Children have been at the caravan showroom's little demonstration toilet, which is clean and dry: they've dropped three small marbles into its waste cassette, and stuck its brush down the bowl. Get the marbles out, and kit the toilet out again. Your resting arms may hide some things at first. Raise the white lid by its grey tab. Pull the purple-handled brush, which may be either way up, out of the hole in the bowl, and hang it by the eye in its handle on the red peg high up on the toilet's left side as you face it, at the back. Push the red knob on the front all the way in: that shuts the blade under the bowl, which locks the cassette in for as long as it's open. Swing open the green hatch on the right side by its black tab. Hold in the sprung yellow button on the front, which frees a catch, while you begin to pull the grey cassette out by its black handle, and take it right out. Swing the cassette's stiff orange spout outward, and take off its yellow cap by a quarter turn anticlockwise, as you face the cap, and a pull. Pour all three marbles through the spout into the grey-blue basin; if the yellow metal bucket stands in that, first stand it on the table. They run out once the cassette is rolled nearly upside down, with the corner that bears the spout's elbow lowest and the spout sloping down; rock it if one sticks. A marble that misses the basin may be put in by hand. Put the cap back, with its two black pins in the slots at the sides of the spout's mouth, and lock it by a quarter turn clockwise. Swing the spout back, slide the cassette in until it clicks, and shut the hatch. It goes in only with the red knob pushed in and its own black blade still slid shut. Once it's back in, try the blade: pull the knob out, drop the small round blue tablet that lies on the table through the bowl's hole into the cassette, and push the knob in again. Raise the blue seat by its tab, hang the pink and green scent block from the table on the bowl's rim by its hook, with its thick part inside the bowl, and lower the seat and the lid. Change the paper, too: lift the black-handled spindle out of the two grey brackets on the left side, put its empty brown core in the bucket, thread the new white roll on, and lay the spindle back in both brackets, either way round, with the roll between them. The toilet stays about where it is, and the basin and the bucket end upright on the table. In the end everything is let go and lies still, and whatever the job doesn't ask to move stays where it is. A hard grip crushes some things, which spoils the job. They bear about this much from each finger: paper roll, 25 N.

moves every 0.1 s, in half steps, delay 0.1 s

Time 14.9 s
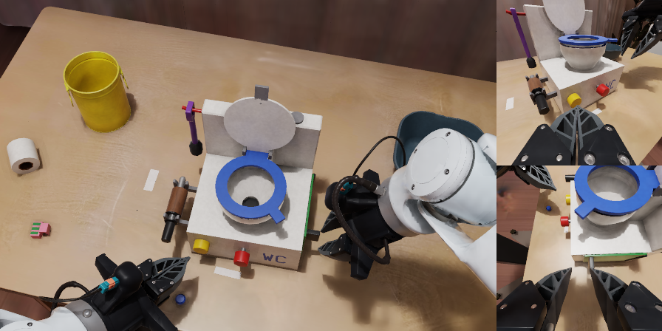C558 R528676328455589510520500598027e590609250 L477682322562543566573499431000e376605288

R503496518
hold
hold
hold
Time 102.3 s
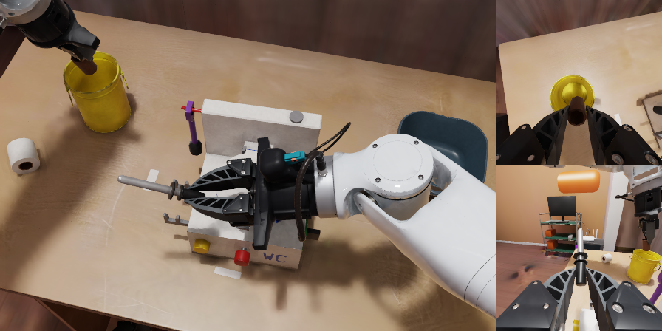C558 R480649332403522505505500600014e582612262 L433657397513596526590499457026e397577309

L499498502
hold
hold
L500514506
L501530510
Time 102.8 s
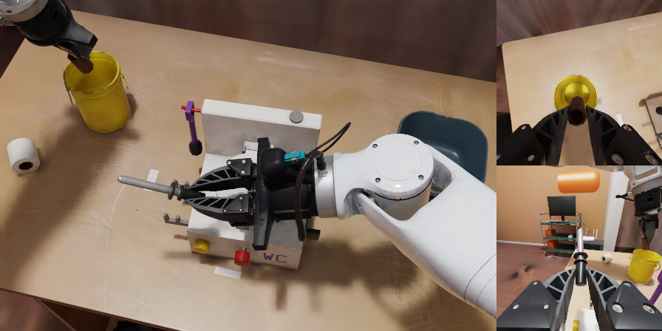C558 R480649332403522505505500600014e582612262 L433657398513596526590500457026e398577309

L499548513
L502556514
L503560514e537514517
L504560515e542516518
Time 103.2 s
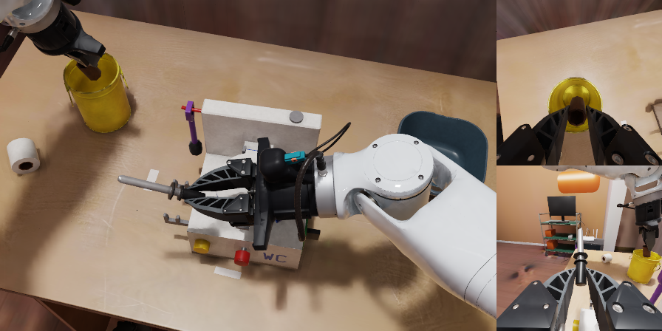C558 R480649332403522505505500600014e582612262 L434666400514596526590499457026e402581312

L498558517
L500558516
L501554512
L501544510
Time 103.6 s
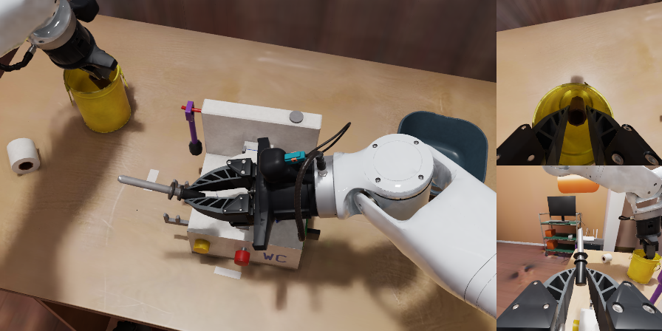C558 R480649332403522505505500600014e582612262 L435677403513596526590499457026e410586315

L500524506500500500514
L498510500500500500506
L496502501
hold
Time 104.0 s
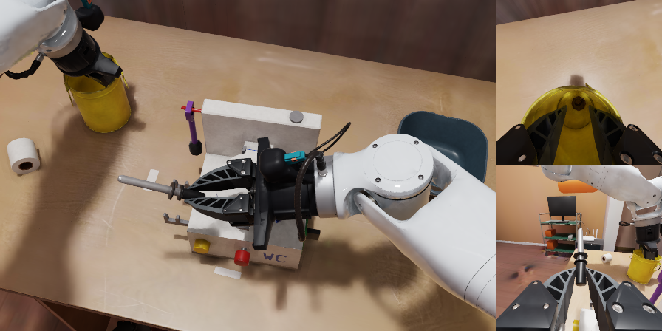C558 R480649332403522505505500600014e582612262 L435681404513596526590499457033e414590316

hold
hold
hold
L497486497
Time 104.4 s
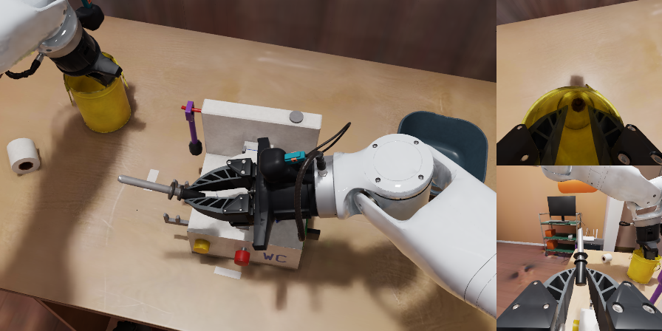C558 R480649332403522505505500600014e582612262 L435681404513596526590499457031e413589316

L494472493
L493442487
L493424481
L470420462509486496508
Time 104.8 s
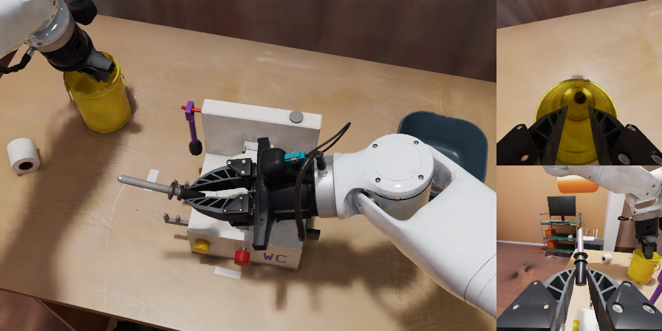C558 R480649332403522505505500600014e582612262 L433674402512596526590500457031e406584313

L444426442519472493508e369440424
L425454418526458489520e353468393
L416478406531446490516
L428528397531442494525
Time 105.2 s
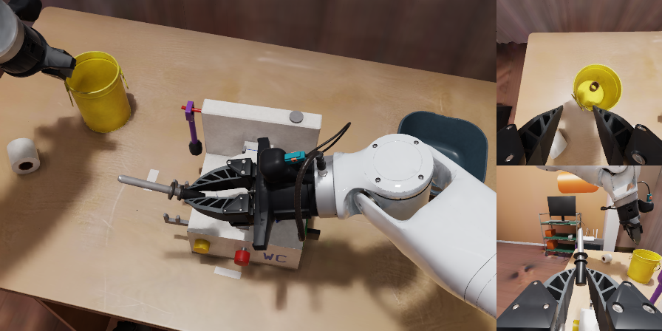C558 R480649332403522505505500600014e582612262 L419662391506590544598502483049e383576299

L442560401534440497518
L464598406529446501515
L475618418524452504507
L491602440512468505500e524538537
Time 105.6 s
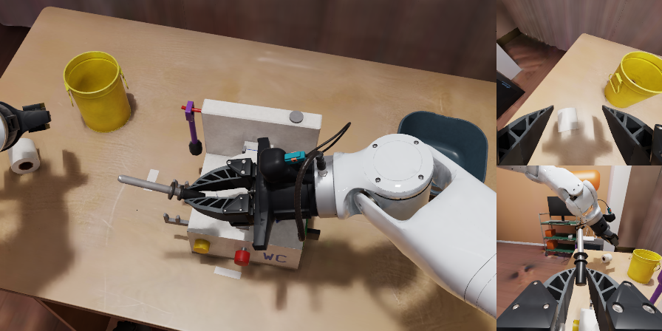C558 R480649332403522505505500600014e582612262 L406674375483574565596499527073e371583285

L500576459503482505500e524538531
L500536485502490501500
L502514493
hold
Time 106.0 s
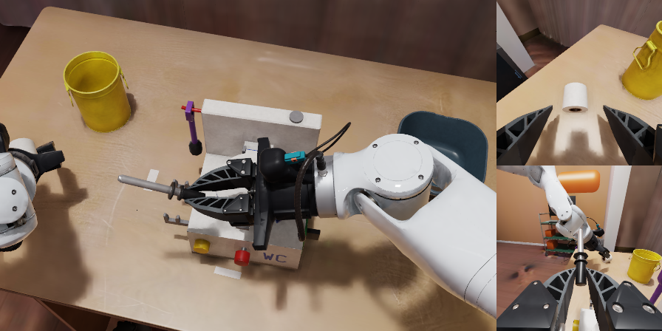C558 R480649332403522505505500600014e582612262 L405687368473571565592500539075e375589290

hold
hold
L493516514
L484530527500498500500
L481536530
